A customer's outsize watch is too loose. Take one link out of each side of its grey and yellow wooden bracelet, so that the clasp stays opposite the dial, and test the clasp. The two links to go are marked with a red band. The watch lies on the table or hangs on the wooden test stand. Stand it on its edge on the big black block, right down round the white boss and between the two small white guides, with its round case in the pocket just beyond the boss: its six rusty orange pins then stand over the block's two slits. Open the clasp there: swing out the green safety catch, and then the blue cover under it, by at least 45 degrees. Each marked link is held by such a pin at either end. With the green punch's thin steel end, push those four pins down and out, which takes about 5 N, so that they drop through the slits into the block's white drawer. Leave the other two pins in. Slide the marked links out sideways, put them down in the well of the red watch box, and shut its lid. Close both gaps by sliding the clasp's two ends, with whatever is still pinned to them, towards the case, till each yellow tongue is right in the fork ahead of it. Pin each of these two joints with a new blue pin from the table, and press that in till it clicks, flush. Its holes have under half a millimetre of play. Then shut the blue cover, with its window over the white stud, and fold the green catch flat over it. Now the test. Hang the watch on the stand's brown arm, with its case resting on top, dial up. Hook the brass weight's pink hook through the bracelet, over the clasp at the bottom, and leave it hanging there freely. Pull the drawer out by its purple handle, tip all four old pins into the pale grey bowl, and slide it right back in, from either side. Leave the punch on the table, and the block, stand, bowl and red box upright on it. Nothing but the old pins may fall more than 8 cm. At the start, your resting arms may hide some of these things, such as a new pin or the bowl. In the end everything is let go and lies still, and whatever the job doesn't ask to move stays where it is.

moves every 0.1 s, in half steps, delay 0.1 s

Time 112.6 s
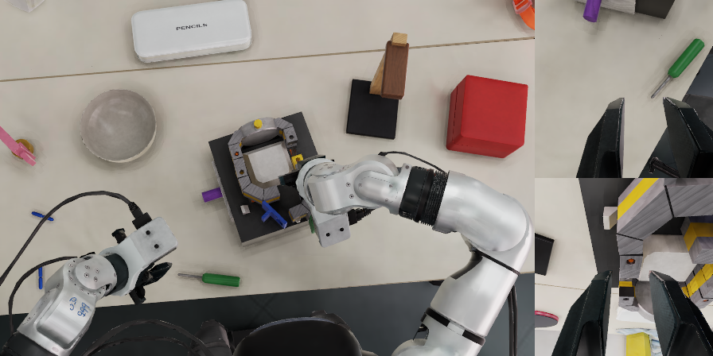C576 R513711300488593535405500468026e561656273 L462708270541587528556500417028e429653218

R500526498
R500514498
R500508498
R500508498
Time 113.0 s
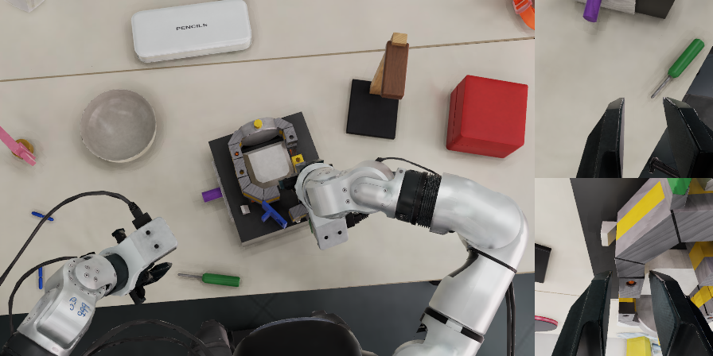C576 R513713300488593536405500468026e560658273 L462708270541587528556500417028e429653218

R500508498498498500492
R501508496498498500492
R501506496498498500486
R500504498500500500488
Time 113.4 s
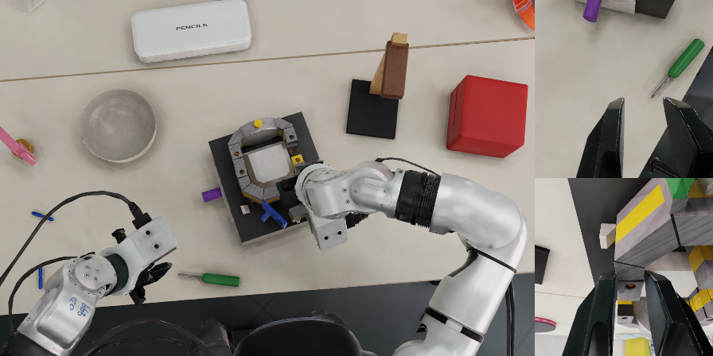C576 R513714300487593535405500468016e560658273 L462708270541587528556500417028e429653218

R500502498500500500490
R500502500500500500494
R502502500500500500494
R502498502500502500494
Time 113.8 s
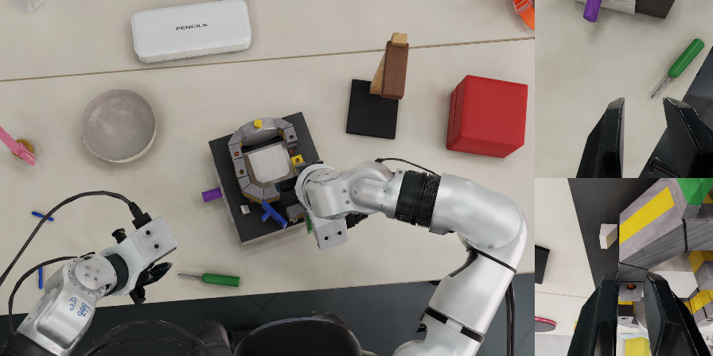C576 R513714300487593536405500468016e560658273 L462708270541587528556500417028e429653218

R502496502498504500490
R498496516
R494496529
R492496531
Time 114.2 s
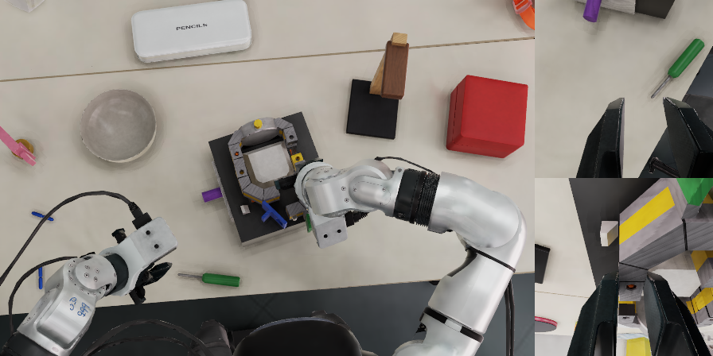C576 R513714302488593536405500469016e559659274 L462708270541587528556500417028e429653218

R494498525502502500490
R498500514
R499502508
R499502506
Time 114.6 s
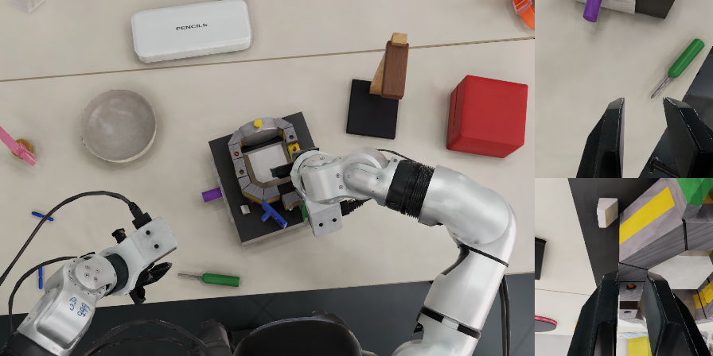C576 R512714305488593536405499469016e558659274 L462708270541587528556500417028e429653218

R499504504
R499502506
R499502508
R499502510
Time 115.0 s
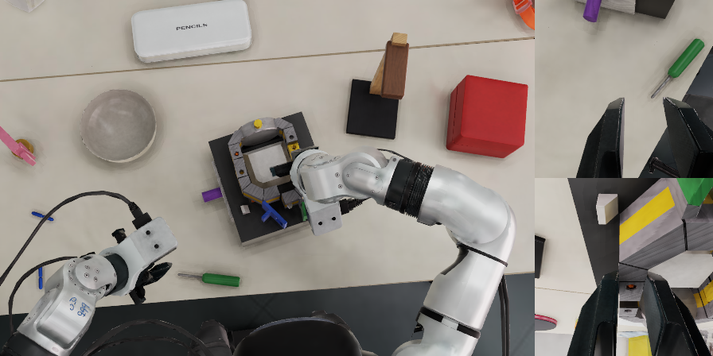C576 R511714306488592536405499469016e557659275 L462708270541587528556500417028e429653218

R498502512502500500490
R499502508
R499502506
hold
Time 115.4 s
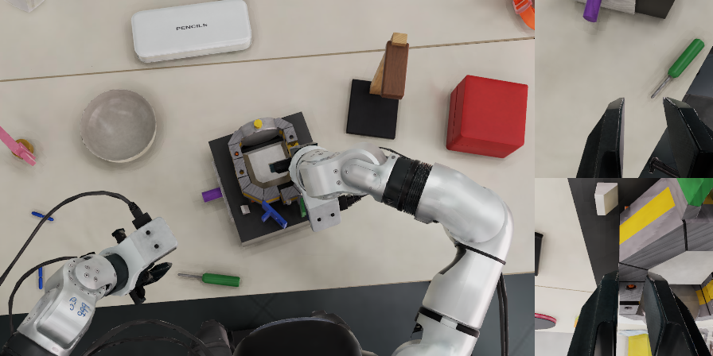C576 R511714307487592537405499469016e557659275 L462708270541587528556500417028e429653218

hold
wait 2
R499502504
R497502508
R496500512
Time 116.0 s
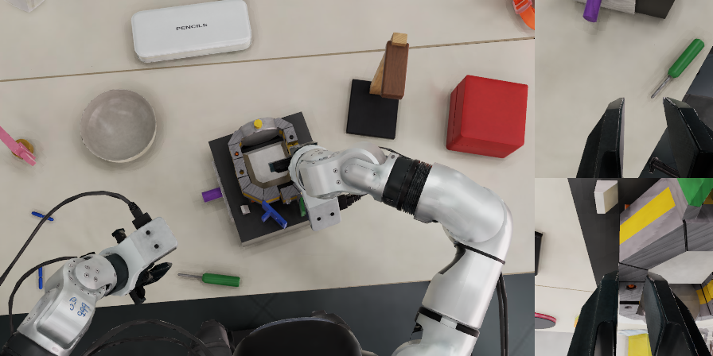C576 R511714307487592537405499469016e556659275 L462708270541587528556500417028e429653218

R498500512
R499500508
R499500504
hold
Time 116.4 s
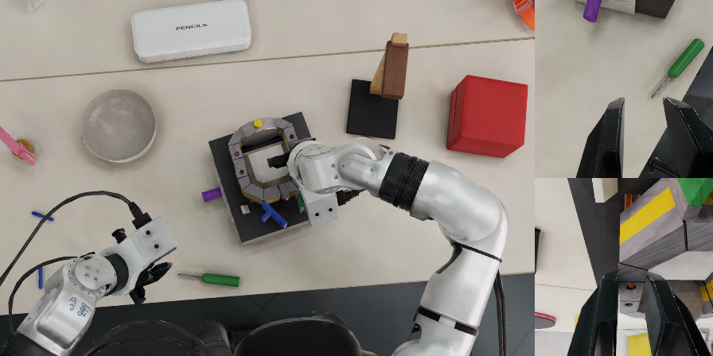C576 R510714309487592537405499469016e555659275 L462708270541587528556500417028e429653218

hold
hold
R500500502502500498514 L456514514497518524500
R500500500502500498512 L413528528493538550500
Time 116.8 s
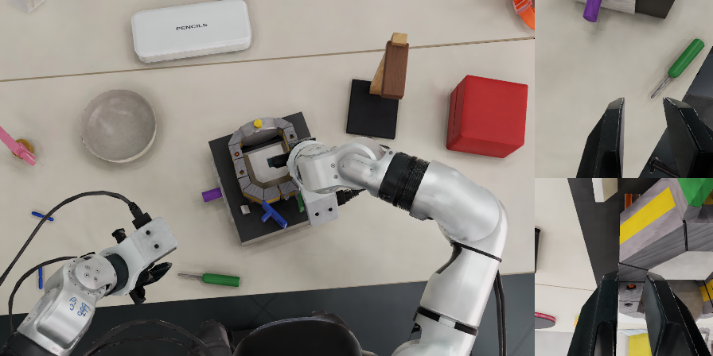C576 R510714309488592537405499469018e555659275 L461709270540588526554500416028e429653221

R500486500502500498508 L377536542493548568500
R498470502 L366534546494550572500
R498454502 L365536544494552574500
R498446500 L365536542494554574500
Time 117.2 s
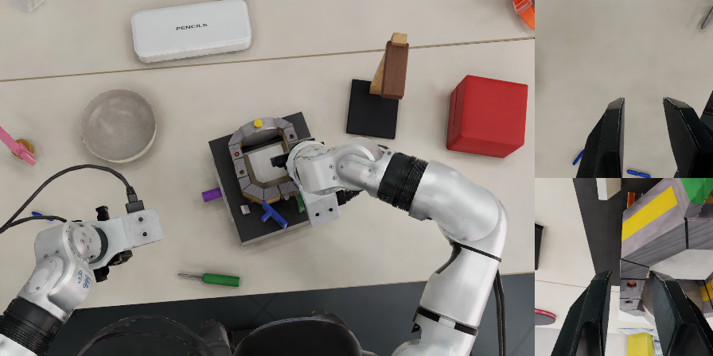C576 R510711309489592538405502468026e555658275 L441716278508599513522511403028e428656229

R505458497481522520540 L365534542494554574500
R509472491463542537540 L365532542492554574500
R512480488451554548540 L365530540492554574500
R508482485448556551523 L365530540492554574500
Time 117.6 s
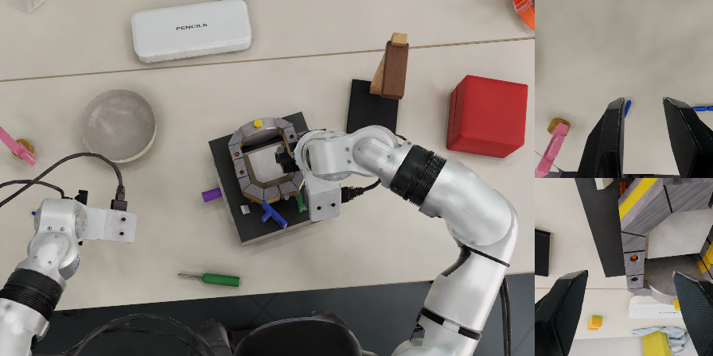C576 R513707307481595525402483489073e558656274 L420723285471595511484507402028e429660237

R506480487448556551510 L410516526495534550500
R504478488448556553500 L454502512498516526500
R504476488448556553500 L483494504501502508500
R506476489450558554500 L494496503
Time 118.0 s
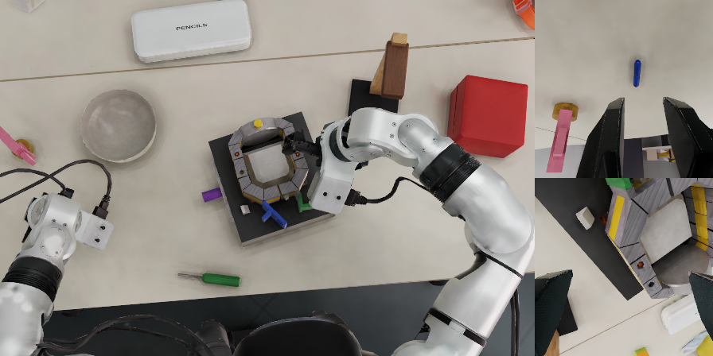C576 R515706305459591506414459531082e565659271 L409726288454587515468499405028e430662240

R503474490450558552500 L495496503
R503472490450558552500e540524473 L496496501
R499470490450556554500e538524471 L496496501
R503466492452556556500 L497496504
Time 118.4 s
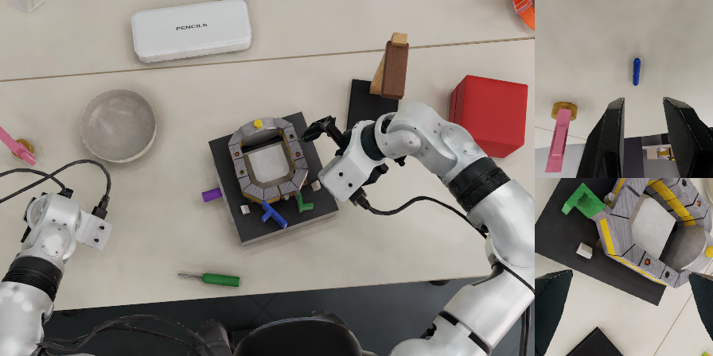C576 R518705303436577499446456572082e572663266 L409726288453587514469499405028e430662240

R503462494452554554500 L500496502
R503466494452554554500
R503468494450556554500
R507470495450556554500
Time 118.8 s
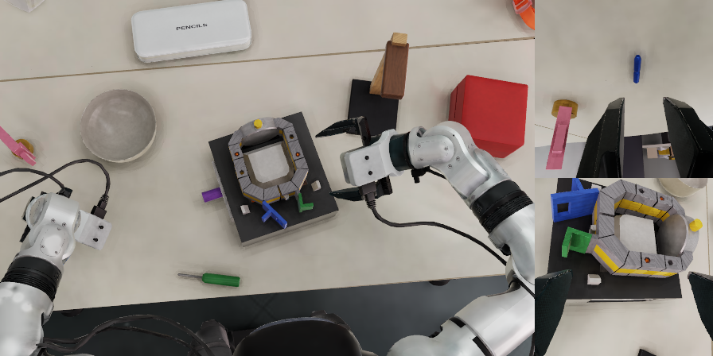C576 R520702301417556505487471595082e578665260 L409725288453587515468499405028e430662240

R507470495450556554500
R509470495450556554500
R503476496469536536500
R498482500485518520500
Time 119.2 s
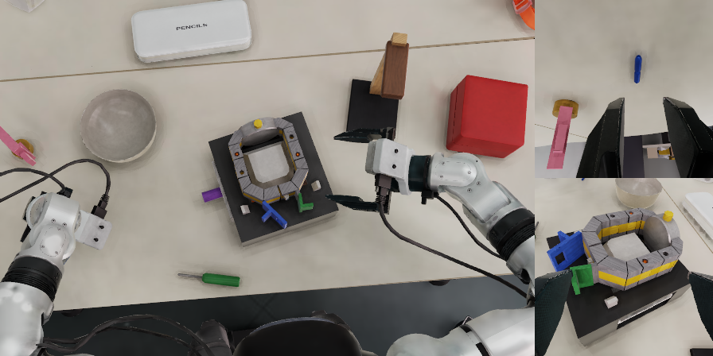C576 R522699300409535521522499598082e582664254 L409725288453587515468499405028e430662240

R498488502497506508500
R502492502
R502494500
R502494500
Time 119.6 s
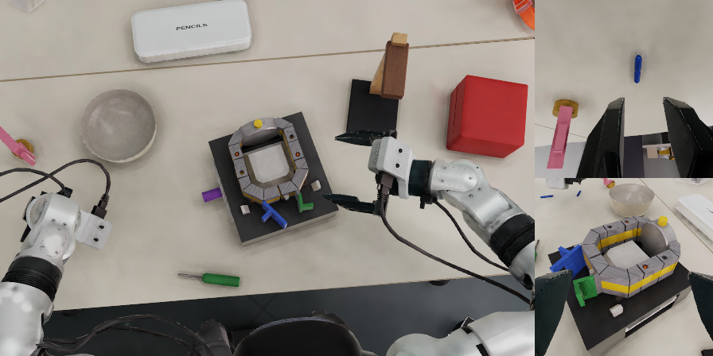C576 R521698300408533522524501597082e582664253 L409725288453587515468499405028e430662240

R502494500
R502496502
hold
hold
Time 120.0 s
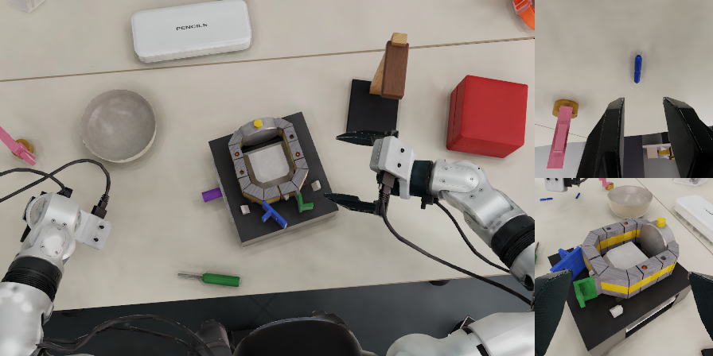C576 R521698300408532523525501597082e582664253 L409725288453587515468499405028e430663240

hold
L500518502
L501536504500502500500
L500542502
L498536500
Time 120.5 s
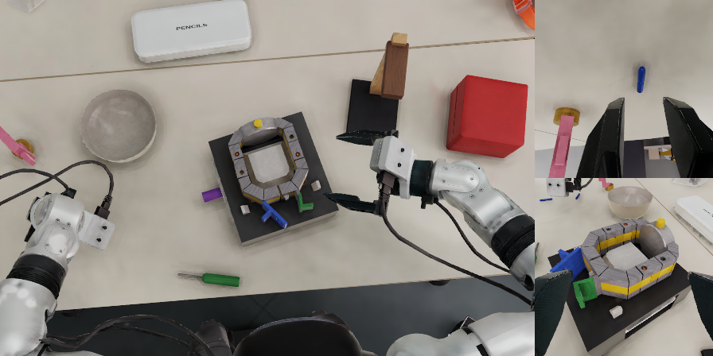C576 R521697300408532523525501597082e582664253 L409730289453587515467499405028e430664242

L498530500
L498526498
L498516498
L498508498
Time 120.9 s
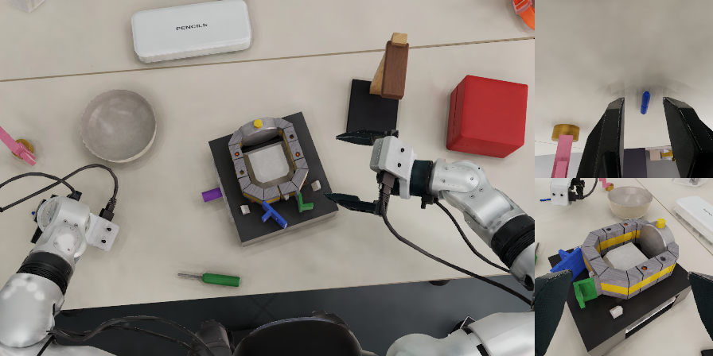C576 R521697300408532523525501597082e582664253 L409734289453587516467499406028e431666243

L498506498498500500472
L499506496498500498472
L501504496498500498485
L503504496
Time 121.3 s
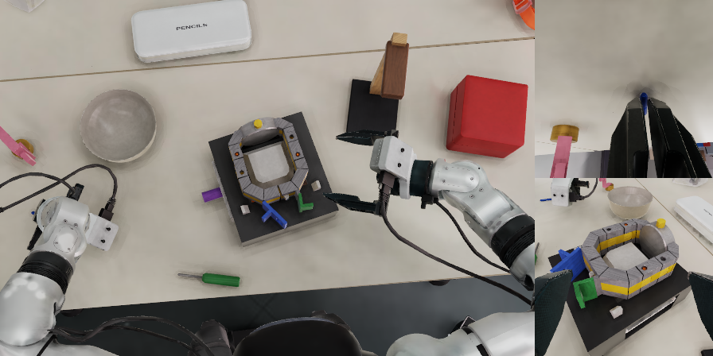C576 R521697300408532523525501597082e582664253 L409734289453587516467500406005e431667243

L503504496
L503504496
L501504496
L501504496
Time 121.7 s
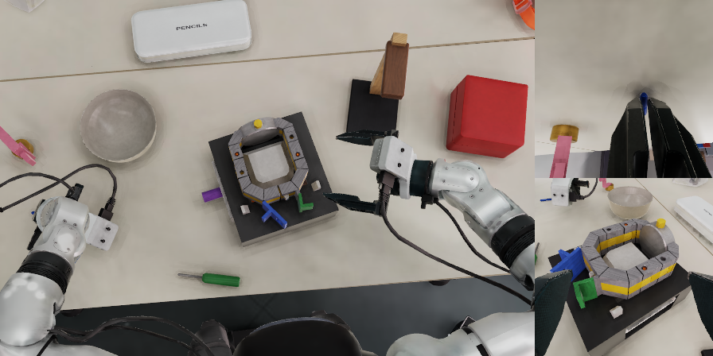C576 R521697300408532523525501597082e582664253 L409734289453587516468500405005e431667243

L500504498
hold
hold
hold
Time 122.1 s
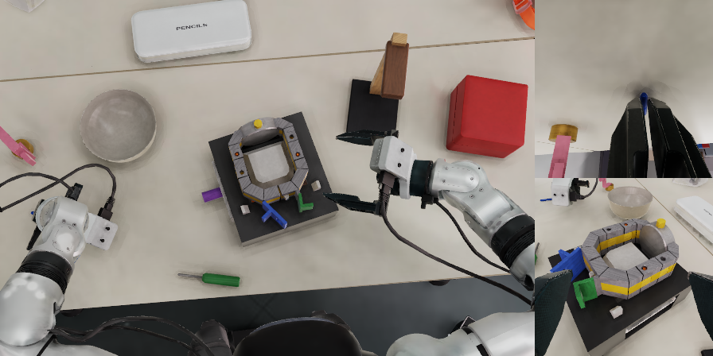C576 R521697300408532523525501597082e582664253 L409734289453587516468500405005e431667243

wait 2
L500488498
L500474498
L504456501
L501438508
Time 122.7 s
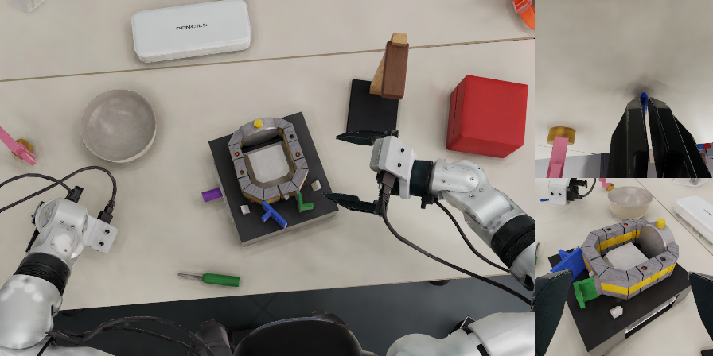C576 R521697300408532523525501597082e582664253 L409731287454587514467498405005e430665242

L546430506500490484496
L591428502494480467496
L624432505492474453496
L630434506493470447496
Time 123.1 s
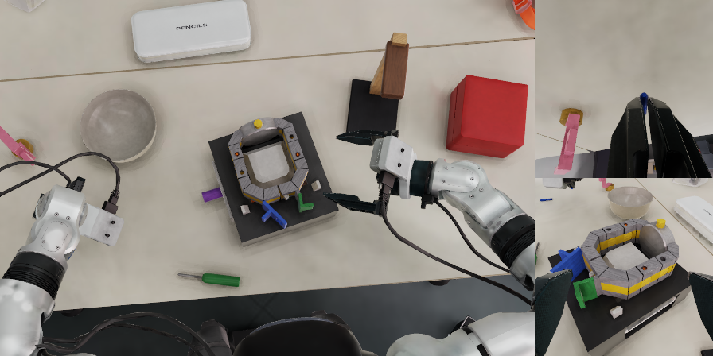C576 R521697300408532523525501597082e582664253 L420720287466594506476498403005e430660241

L632436512496468445496
L635436519498468443496
L636438525502468442496
L635438529504466442496
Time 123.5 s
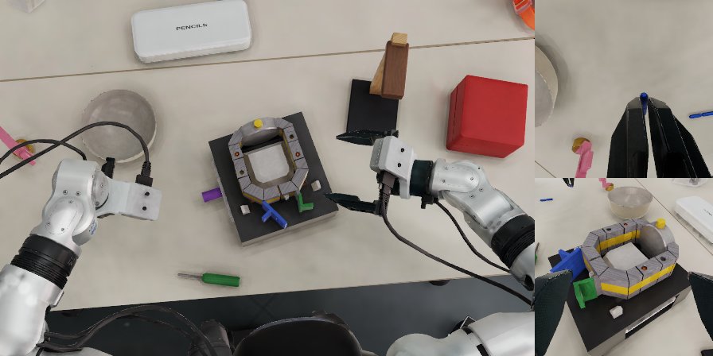C576 R521697300408532523525501597082e582664253 L443712289498600498494498400005e433657245

L635438533506466440496
L634438537508466441496
L633440545512464439496
L635440549514466439496
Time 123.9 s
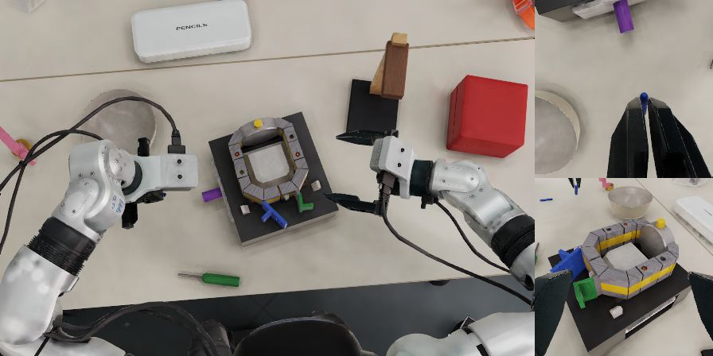C576 R521697300408532523525501597082e582664253 L466704294532595503514498401005e436658250

L630444552516464440496
L630444556520464440496e522542533
L628444564524464441496e527556536
L624444570528464443496
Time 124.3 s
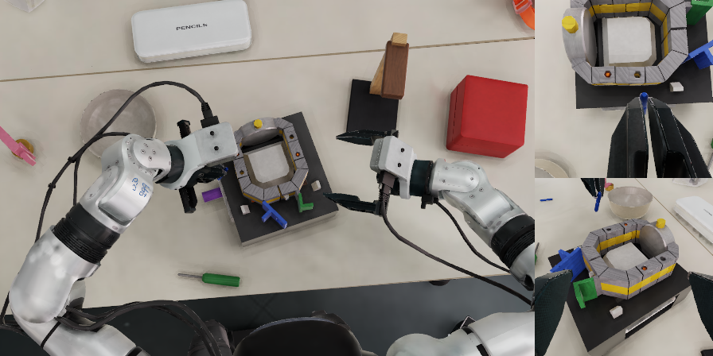C576 R521697300408532523525501597082e582664253 L490700302560577519534496406005e440665256

L616450581532464446496
L607466586532464446496
L564480561525476465496
L523486536519488482496
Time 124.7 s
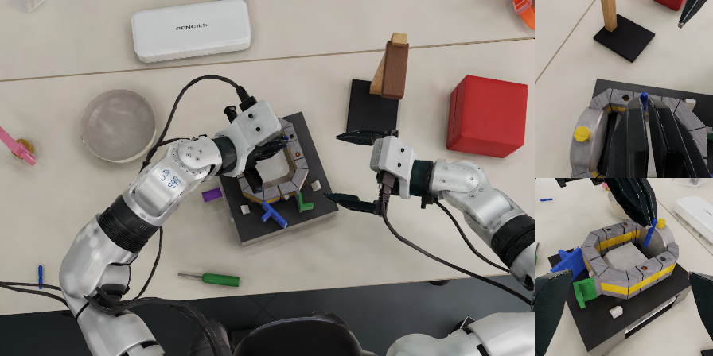C576 R521697300408532523525501597082e582664253 L509700313574554540550495413005e447676261

L500492518513496496496
L501498510510498499496
L503494506508500499496
L503486506508500499496
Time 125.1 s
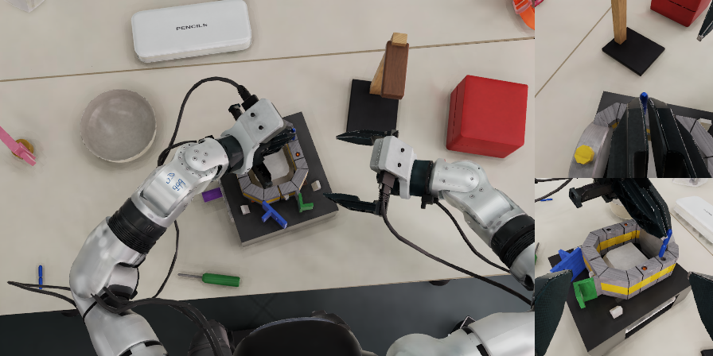C576 R521697300408532523525501597082e582664253 L508702315574552543552496415005e448680261

L505480505508502499496
L503480505506502501496
L503480505506502501496
L503480505506502499496
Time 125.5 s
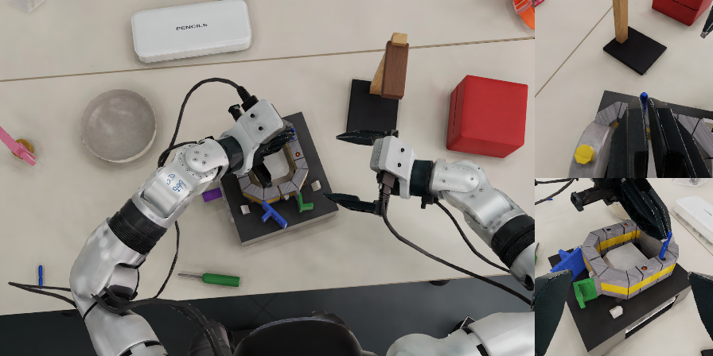C576 R521697300408532523525501597082e582664253 L509702315574551544552497415005e448680260

L504484503
L504486501
L502490500
L502494500
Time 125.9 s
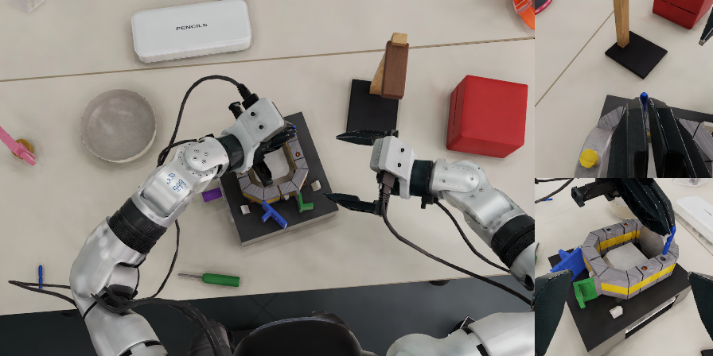C576 R521697300408532523525501597082e582664253 L509700316574550544552499414005e448680261

hold
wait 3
L498504502
L496510501
L495514503502498500496
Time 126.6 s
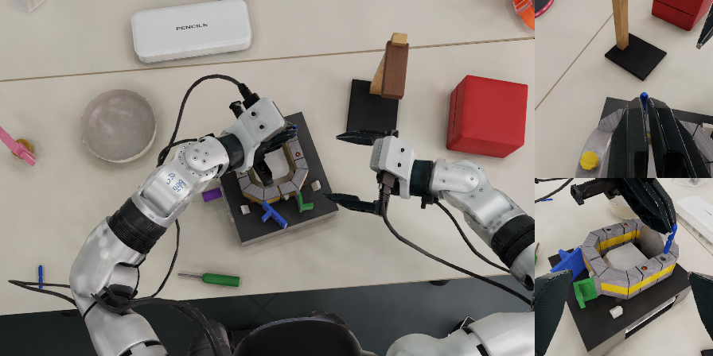C576 R521697300408532523525501597082e582664253 L509700316575549544551499414005e448680261

L494520503
L496518501
L498512500
L498510500
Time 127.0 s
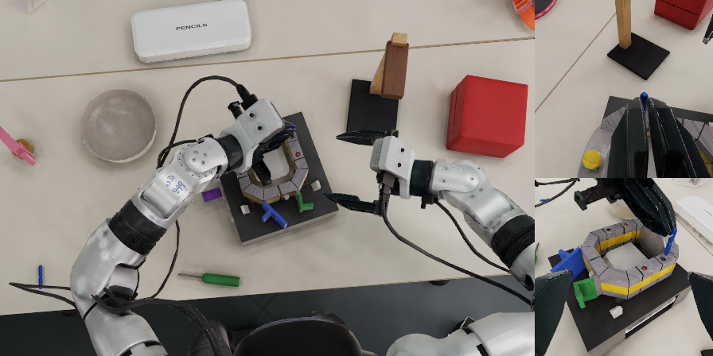C576 R521697300408532523525501597082e582664253 L509701316574549545552500415005e448681260

L498510498
L498508498
L498508498
L500506498
L500504498
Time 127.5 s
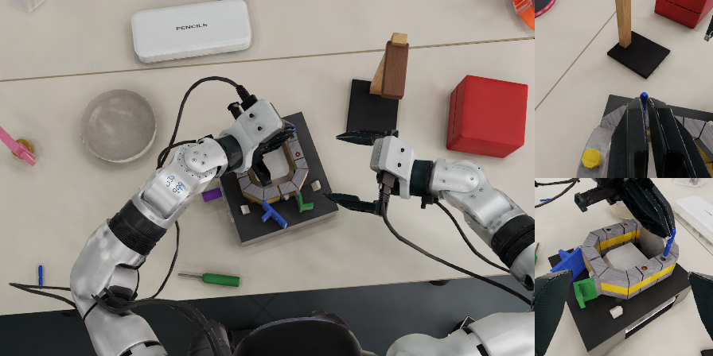C576 R521697300408532523525501597082e582664253 L508702316574550545552500415005e448681260

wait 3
L500502500
L498504500
L500504500
L500504502
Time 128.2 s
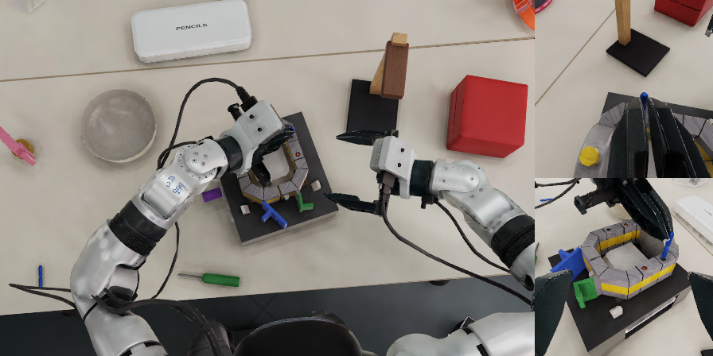C576 R521697300408532523525501597082e582664253 L508703316574550545552499415005e448681260

L500504502
L498506502
L500508502
L500510502
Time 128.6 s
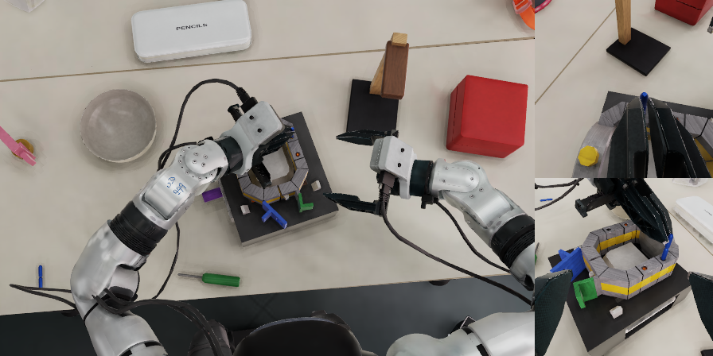C576 R521697300408532523525501597082e582664253 L508704316574550545552500415005e448682260

L500506502
hold
L498504500
L498504500
